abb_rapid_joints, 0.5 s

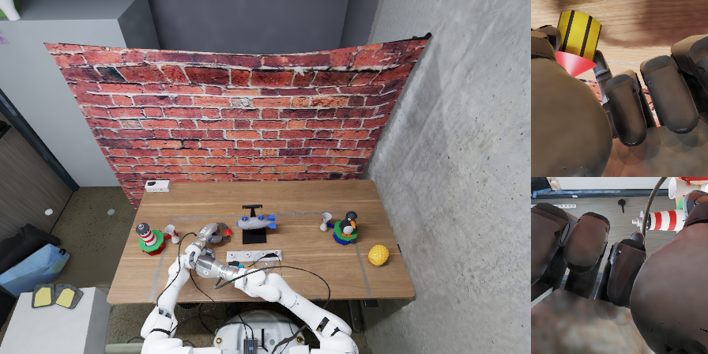R joints -39 -21 -50 -125 -125 29 7, 431 228 266, 92 27 -29, 10 -86 -50, 49, tips -71 -134 230, -66 -195 230, -30 -140 134, -6 -137 140, 10 -146 127. L joints 35 27 25 -58 29 -19 0, 658 167 24, 15 -62 -77, 97 24 0, 32, tips -60 150 218, -60 194 219, -28 154 120, -7 157 116, 12 162 110. Camera -71 -41 1339, 65 0 -76, -2 -100 -1
T_ROB_R: MoveAbsJ [-38.7,-21.1,-50.3,-125.5,-125.0,29.0,6.6], vmax, fine, tool0;
T_ROB_R: g_MoveTo 49.1;
T_ROB_R: Set_thumb [-70.7,-134.2,230.2];
T_ROB_R: Set_index [-66.2,-195.3,230.5];
T_ROB_R: Set_middle [-29.6,-139.6,133.9];
T_ROB_R: Set_ring [-6.0,-137.1,139.5];
T_ROB_R: Set_little [9.7,-146.1,127.0];
T_ROB_L: MoveAbsJ [34.7,27.5,25.3,-57.6,28.6,-19.2,0.4], vmax, fine, tool0;
T_ROB_L: g_MoveTo 31.6;
T_ROB_L: Set_thumb [-59.6,150.1,218.1];
T_ROB_L: Set_index [-59.8,193.8,219.2];
T_ROB_L: Set_middle [-28.2,153.5,119.6];
T_ROB_L: Set_ring [-7.5,157.0,116.3];
T_ROB_L: Set_little [11.9,161.6,110.1];

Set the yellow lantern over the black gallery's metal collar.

T_ROB_R: g_MoveTo 50.8;
T_ROB_R: Set_thumb [-70.6,-134.5,230.1];
T_ROB_R: Set_index [-65.9,-194.5,230.4];
T_ROB_R: Set_middle [-29.5,-139.5,134.0];
T_ROB_R: Set_little [9.7,-146.2,127.0];
T_ROB_L: MoveAbsJ [34.9,27.4,25.1,-58.1,28.3,-19.2,0.1], vmax, fine, tool0;
T_ROB_L: g_MoveTo 0.0;
T_ROB_L: Set_thumb [-60.0,149.4,218.3];
T_ROB_L: Set_index [-59.6,193.3,219.2];
T_ROB_L: Set_middle [-28.2,153.4,119.8];
